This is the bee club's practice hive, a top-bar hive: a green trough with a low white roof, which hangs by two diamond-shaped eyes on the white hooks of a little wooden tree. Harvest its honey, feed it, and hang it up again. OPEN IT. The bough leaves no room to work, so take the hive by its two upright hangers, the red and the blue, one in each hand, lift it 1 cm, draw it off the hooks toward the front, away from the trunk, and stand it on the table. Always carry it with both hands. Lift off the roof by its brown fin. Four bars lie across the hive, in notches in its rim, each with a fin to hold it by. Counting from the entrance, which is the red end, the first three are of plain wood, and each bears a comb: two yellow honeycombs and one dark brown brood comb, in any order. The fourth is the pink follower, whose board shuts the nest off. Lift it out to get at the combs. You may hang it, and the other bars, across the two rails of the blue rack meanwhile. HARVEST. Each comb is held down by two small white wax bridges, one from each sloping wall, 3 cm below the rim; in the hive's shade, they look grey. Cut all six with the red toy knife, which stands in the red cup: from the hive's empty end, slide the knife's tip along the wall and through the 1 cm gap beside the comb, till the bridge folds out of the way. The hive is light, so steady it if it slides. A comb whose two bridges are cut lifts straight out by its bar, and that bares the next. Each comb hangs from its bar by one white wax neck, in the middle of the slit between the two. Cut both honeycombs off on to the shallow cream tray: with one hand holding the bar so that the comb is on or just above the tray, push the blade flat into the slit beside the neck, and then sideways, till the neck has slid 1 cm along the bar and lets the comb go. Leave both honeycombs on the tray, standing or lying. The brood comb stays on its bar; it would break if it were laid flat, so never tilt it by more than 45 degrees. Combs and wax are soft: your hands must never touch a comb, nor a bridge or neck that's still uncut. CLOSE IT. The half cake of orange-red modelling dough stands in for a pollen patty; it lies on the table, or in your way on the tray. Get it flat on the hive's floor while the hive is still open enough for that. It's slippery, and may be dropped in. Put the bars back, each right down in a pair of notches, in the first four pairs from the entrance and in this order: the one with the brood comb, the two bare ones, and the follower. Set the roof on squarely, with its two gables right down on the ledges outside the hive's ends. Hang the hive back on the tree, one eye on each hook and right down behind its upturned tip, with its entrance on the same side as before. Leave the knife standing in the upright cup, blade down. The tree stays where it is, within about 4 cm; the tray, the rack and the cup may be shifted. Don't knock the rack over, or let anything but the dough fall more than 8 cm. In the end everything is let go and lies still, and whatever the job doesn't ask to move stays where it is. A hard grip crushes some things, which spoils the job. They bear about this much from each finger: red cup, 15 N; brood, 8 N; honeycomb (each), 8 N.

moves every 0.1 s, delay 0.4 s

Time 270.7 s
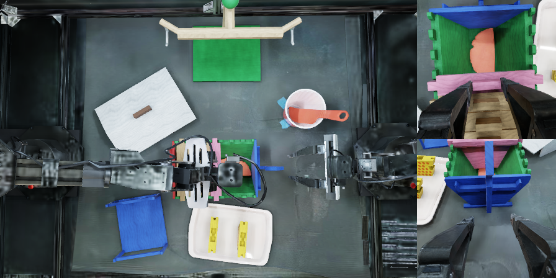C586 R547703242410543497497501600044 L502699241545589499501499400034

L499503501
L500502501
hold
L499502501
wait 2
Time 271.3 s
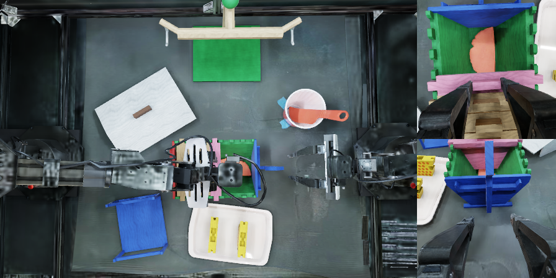C586 R547703242410543497497501600044 L502700241545589500501499400034

hold
hold
L500500500
L500500500
hold
hold
L500500501500500500517
L500500501500500500517
L500500500500500500514
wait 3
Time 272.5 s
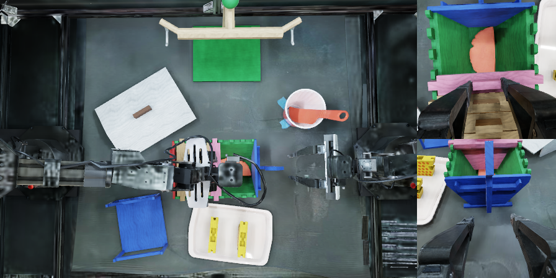C586 R547703242410543497497501600044 L502700241545589499501499400041

hold
L498484503
L496469504500499500500
L487467513500495498500
L479473520500492497500
L476483522500491498500
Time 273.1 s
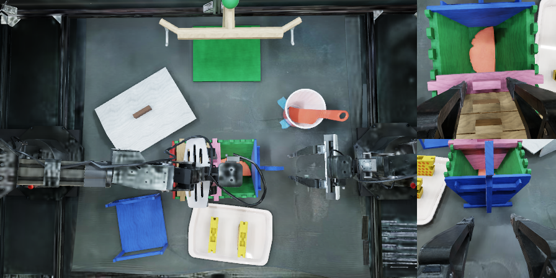C586 R547703242410543497497501600044 L502700241544590500501499400049

L472494524500490499500
L470498524500490499500
L471499524499491499500
L471500525499490499495
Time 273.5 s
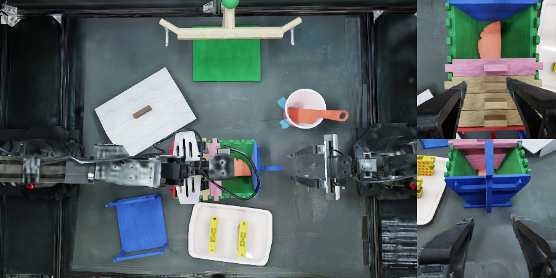C586 R547703242410543497497501600044 L495692247544590503508499400049

L469501526500490499495
L471502523500490500500
L471502523500490500500
L469503525500490500500
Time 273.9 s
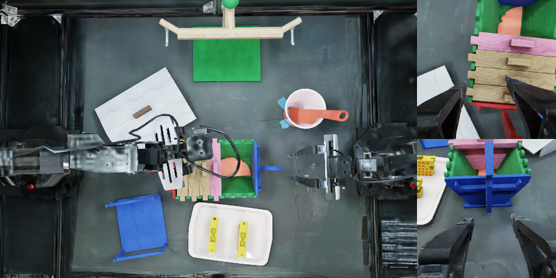C586 R547703242410543497497501600044 L485692254544590507518499402048

L470503524500491500500
L470503524500490499495
L472504523500491500495
L474504521499492500500
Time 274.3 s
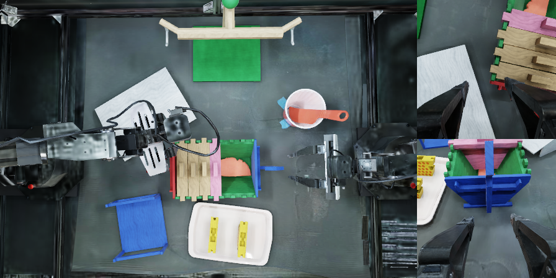C586 R547703242410543497497501600044 L474693263542590512529499404044

L481503515499494500500
L486504512500495500500
L488507510500496500500
L489508509500497501500
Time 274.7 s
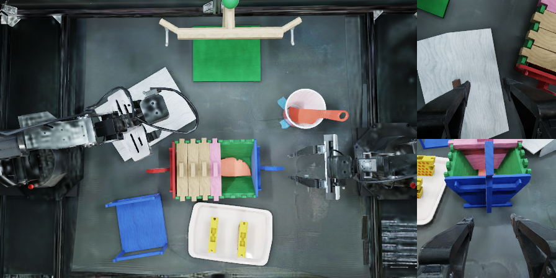C586 R547703242410543497497501600044 L464694271541590516540498408040

L491506508500497500500
L492505506
L493505505500498500500
L494505505
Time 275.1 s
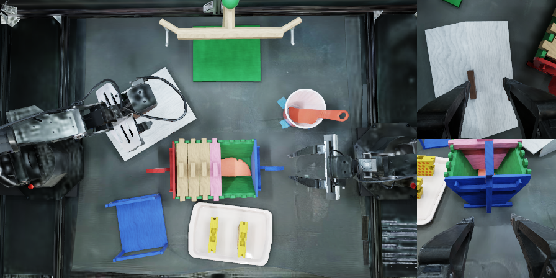C586 R547703242410543497497501600044 L458695276540590519546498411040

L494505504500498501500
L494504505500498501500
L496504504
L499503502
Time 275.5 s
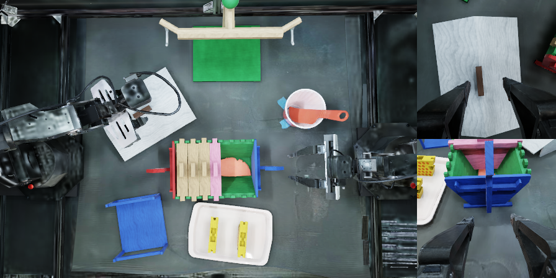C586 R547703242410543497497501600044 L455697278540590520548498412040

L500503500
hold
hold
L500502501
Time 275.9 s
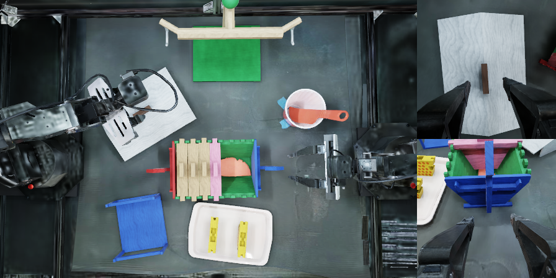C586 R547703242410543497497501600044 L453697279539590521550498413040

hold
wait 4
L501514500
L500529500500499499500
L500535500
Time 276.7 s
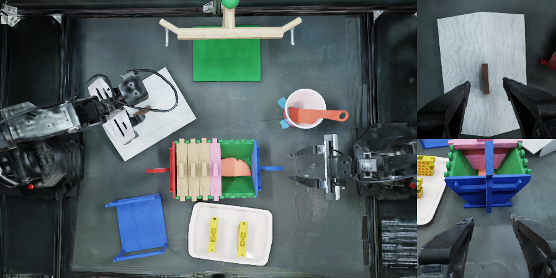C586 R547703242410543497497501600044 L453698279539590521550498413040

L499534500
L499521500
L499510500
L499503500
hold
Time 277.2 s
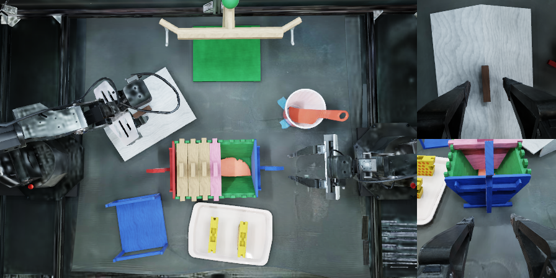C586 R547703242410543497497501600044 L454708279539590521550498413040

hold
hold
L499500500499499500460
L500500500499500500460
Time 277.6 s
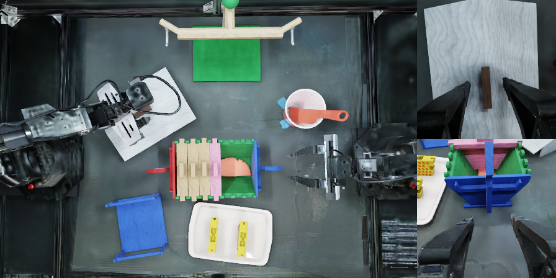C586 R547703242410543497497501600044 L454710279539590521550498413040

L500500500500500500475
L500500500500500501491
L500500500500500501491
L501500500500500500491
L502482500
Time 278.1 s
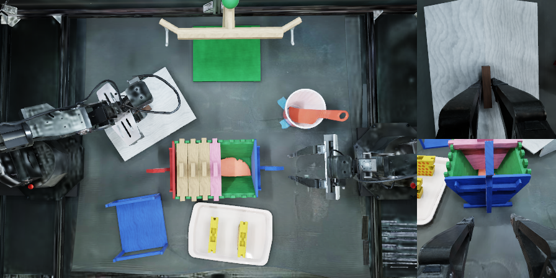C586 R547703242410543497497501600044 L454711279539590521551498414010

L502466500
L513450498500503499491
L525443497501505498491
L536444494501508498491
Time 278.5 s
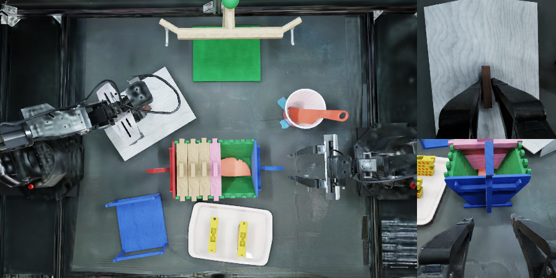C586 R547703242410543497497501600044 L453710279538590521551498414010

L543446492501510498491
L546448492500510498491
L546450492500510498491
L546451490501510498491
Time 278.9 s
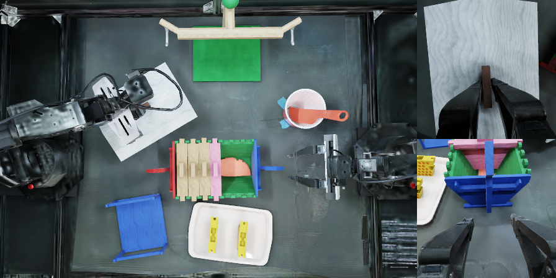C586 R547703242410543497497501600044 L457696279538591519549498413010

L547450488501511497491
L542458482501511497491
L537465478501510497491
L532471475501510498491
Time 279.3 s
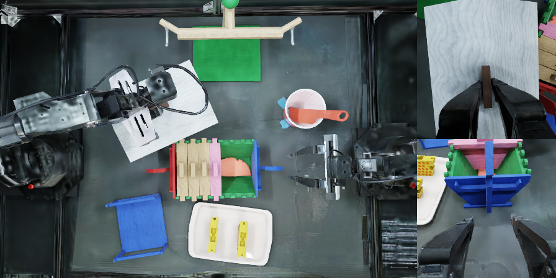C586 R547703242410543497497501600044 L473678277540591514538498408010

L529477470500511498491
L526483465500511497491
L523486463500510497491
L521490460501510497491
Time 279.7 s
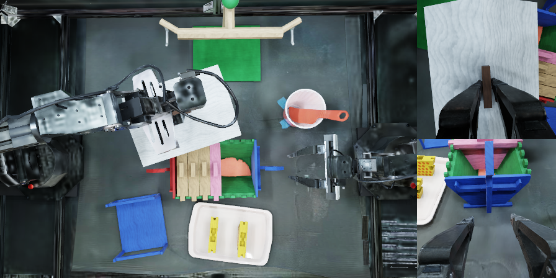C586 R547703242410543497497501600044 L486668270541591510527498404010

L519492461501510497491
L516493464500508497491
L513491473500506496491
L511493479500505496491
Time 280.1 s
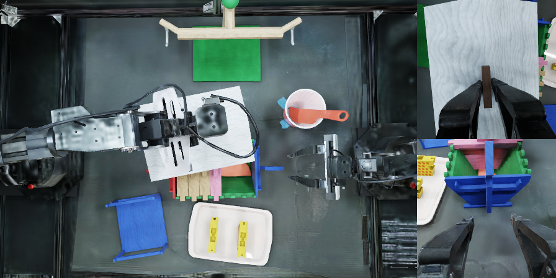C586 R547703242410543497497501600044 L493666259542591505515498401010

L510496483500504496491
L509497484500503496491
L507496486500503497491
L506497487500503497491
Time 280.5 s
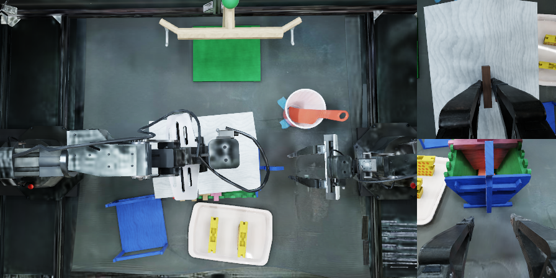C586 R547703242410543497497501600044 L497667249542591501507498400010

L506496490500502497491
L505495490500502497491
L504495490500502497491
L504496490500502497491
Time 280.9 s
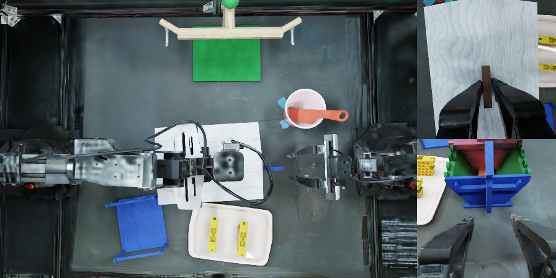C586 R547703242410543497497501600044 L499669245543590500504498400010

L504495493
L502495495
L502494497
L502493497
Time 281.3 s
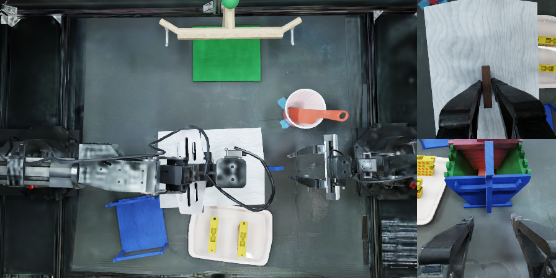C586 R547703242410543497497501600044 L500670243543590499502498400010

L501494497
L501493497
L501494497
L501494498
L500494499
L500495500
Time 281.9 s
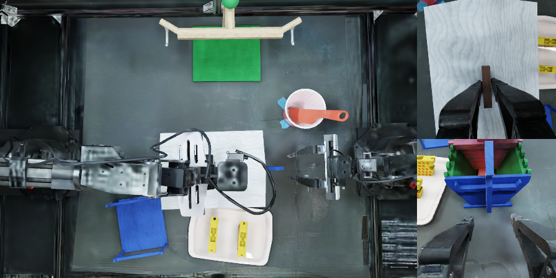C586 R547703242410543497497501600044 L501670242544590499502498400010

L500497500
L501498500
hold
hold
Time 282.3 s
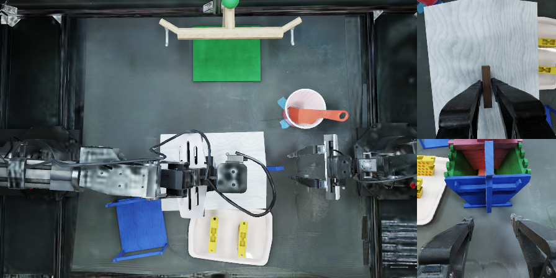C586 R547703242410543497497501600044 L501669241544590499501498400010

hold
L500502500
L500505501
L500508501
L499511501
L498511501
L497512500
L498514501
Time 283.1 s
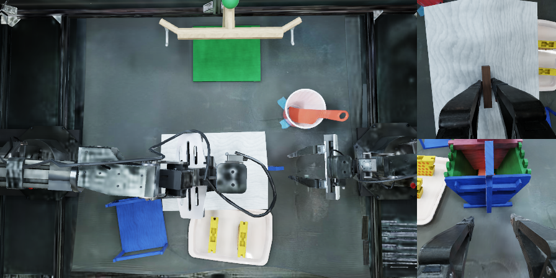C586 R547703242410543497497501600044 L502669241546589499501498400010

L497514501
L497513501
L497515501
L497514501
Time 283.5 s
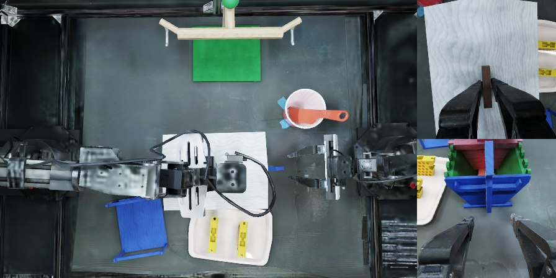C586 R547703242410543497497501600044 L502671241547588499501498400010

L498514501
L498515501
L497515501
L497516501
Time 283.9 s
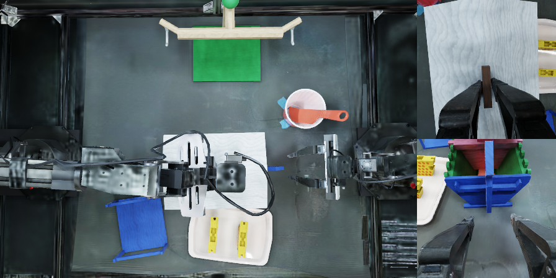C586 R547703242410543497497501600044 L502673241547588499501498400010

L497517501500500503491
L497516501500500503491
L498517500500500503491
L498518501
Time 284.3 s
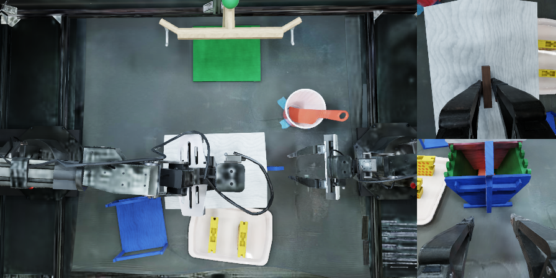C586 R547703242410543497497501600044 L502675241547588499501498400010

L497518501500500503491
L497518501500500503491
L497519501
L497518501500500503491
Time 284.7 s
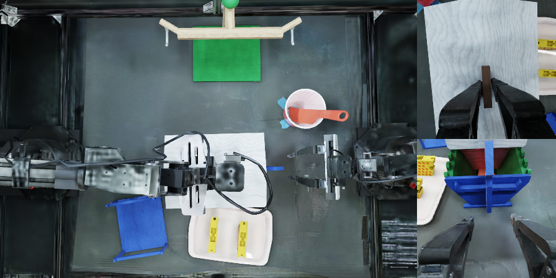C586 R547703242410543497497501600044 L502677241547588499501498400010

L497518501500500503491
L497519502500500503491
L497518502500500503491
L497518501500500503491
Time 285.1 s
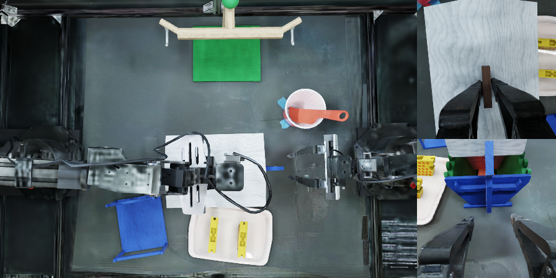C586 R547703242410543497497501600044 L502679241547588499501498400010

L497518501500500503491
L497518501500500503491
L497518501500500503491
L497519501
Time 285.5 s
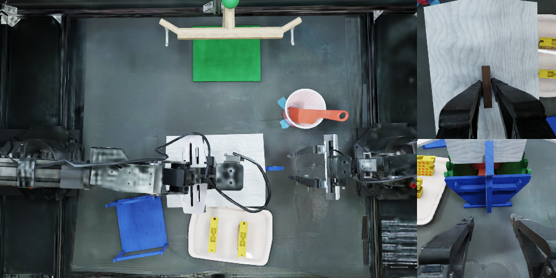C586 R547703242410543497497501600044 L502682241547588498501498400010

L496518502500499503491
L497518502500499503491
L496519501500500503491
L496518502500500503491
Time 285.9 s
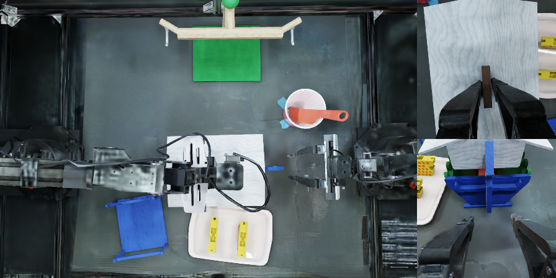C586 R547703242410543497497501600044 L502684241547588498501498400010

L496518502500500503491
L496519501500500503491
L496518502500500503491
L496518502500500503491
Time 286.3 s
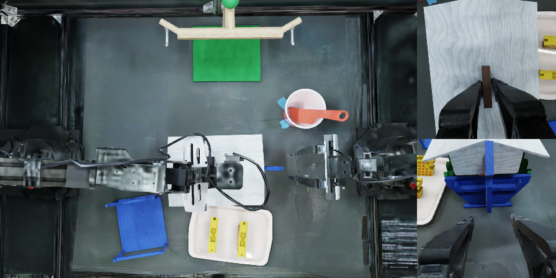C586 R547703242410543497497501600044 L502687241547588498501498400010

L496520502500499504491
L495520501500500504491
L494519501500500504491
L495515502500500503491
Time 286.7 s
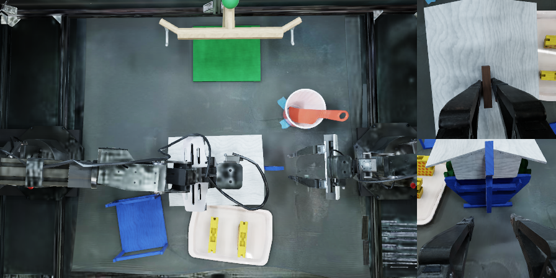C586 R547703242410543497497501600044 L502688241548588498501498400010

L496512502501500503491
L496511502500499503491
L496511501500500503491
L496511501500500503491
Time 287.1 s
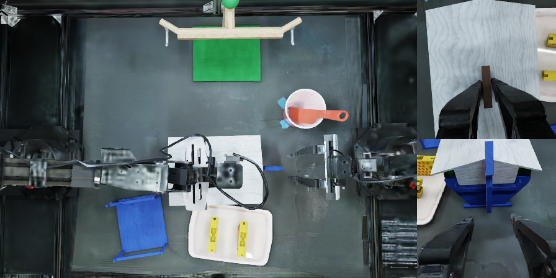C586 R547703242410543497497501600044 L502691241547588498501498400010

L496509501
L497505501
L497505501
L498504501
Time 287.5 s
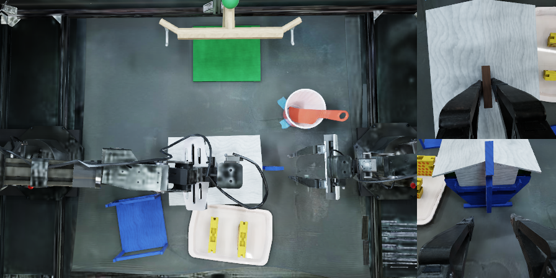C586 R547703242410543497497501600044 L502692241546589498501498400010

L500500500500500500491
L500500500
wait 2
L500500500500500500535
L500500500500500500535
L501498500500500499527
L501497500500500499508
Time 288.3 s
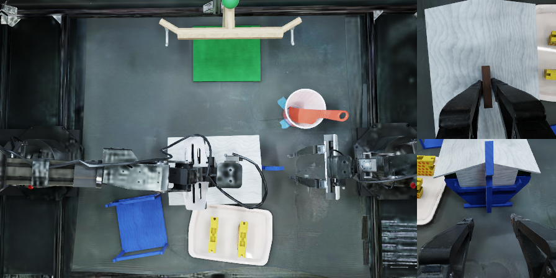C586 R547703242410543497497501600044 L502692241546589498501498400010

L501497500
L501497500
L501497500
L499486500497500492500
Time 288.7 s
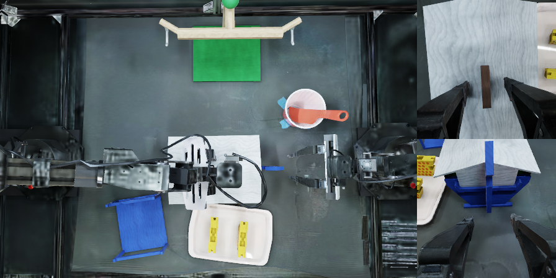C586 R547703242410543497497501600044 L501693241545589498501498400043

L497475500495501485500
L490469501493500480500
L483469501493499479500
L473476501494498480500
L466480501495499480500
L474488501497499486500
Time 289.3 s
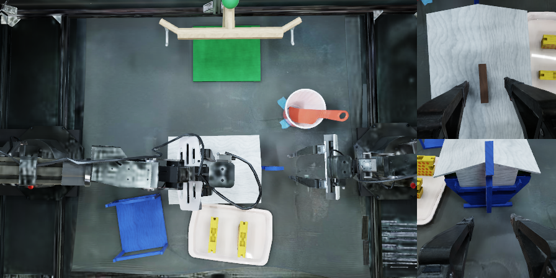C586 R547703242410543497497501600044 L500688240555583495500494400044

L472495502497498488500
L466501501498498488500
L466501501498498487500
L466503500499498487500
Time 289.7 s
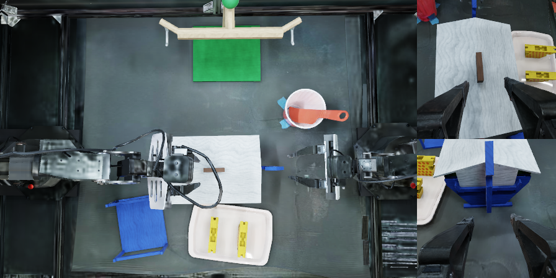C586 R547703242410543497497501600044 L491679240574567490498488401044

L463505499499498486500
L468505497499498488500
L468512497500499489500
L466519499501499490500
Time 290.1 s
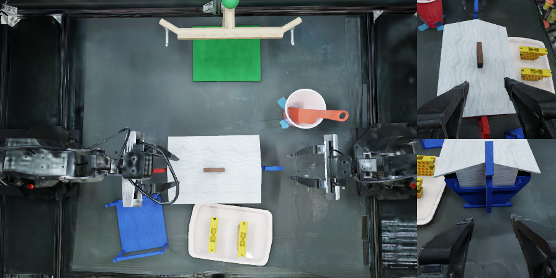C586 R547703242410543497497501600044 L478677241585551492499486401044

L470520498501499492500
L477528499503499497500
L483535499504499502500
L485536500505499504500
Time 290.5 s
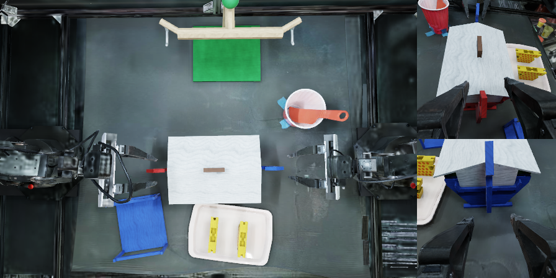C586 R547703242410543497497501600044 L465679241593536493499485401044

L490528500504499504500
L493526500505499505500
L495525500505500506500
L495524499505500506500
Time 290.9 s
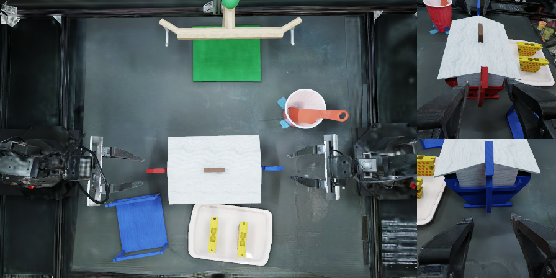C586 R547703242410543497497501600044 L459687240594532496500488401044

L496522500505500506500
L496520499505501505500
L496519500505501505500
L496517499505501505500
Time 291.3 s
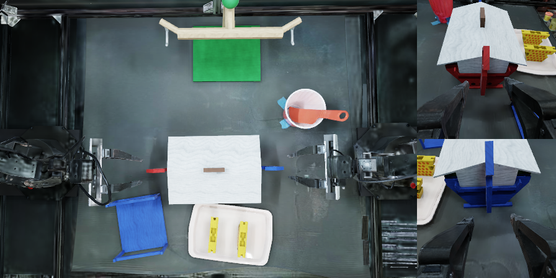C586 R547703242410543497497501600044 L457692241594535498501492400044

L496516498504501505500
L496517499504501505500
L496515500503501505500
L497512500503501504500
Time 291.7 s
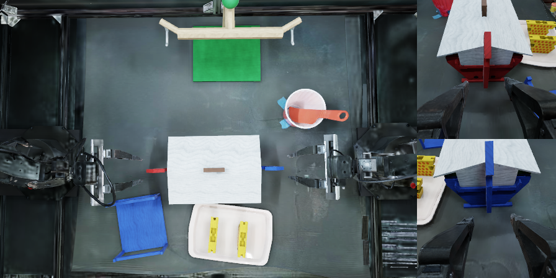C586 R547703242410543497497501600044 L456697241593538500502496400044

L497510500502500503500
L497509500502500503500
L498508499501501503500
L497509500502501503500
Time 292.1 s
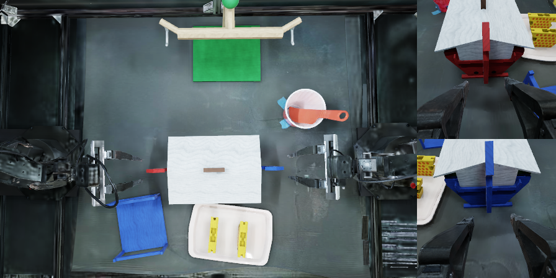C586 R547703242410543497497501600044 L456699241592540501502498400044

L498506501
L499504501
hold
hold
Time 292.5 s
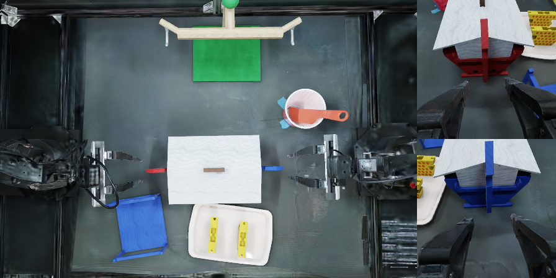C586 R547703242410543497497501600044 L456700240591541501501499400044

hold
hold
R486501499501500499500 L513502499
R473501497 L527504498499501500500
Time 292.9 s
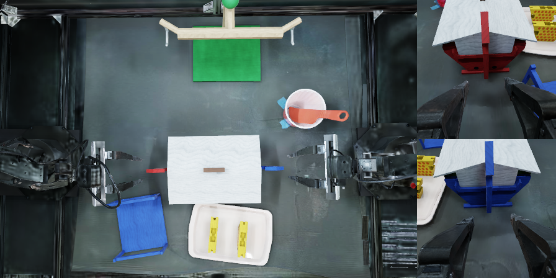C586 R547703242410543497497501600044 L455701241591542501502500400044

R465500497 L535503500
R465500498 L536500500
R477499500 L524498499
R488498501 L514495499
R494497500 L507495500
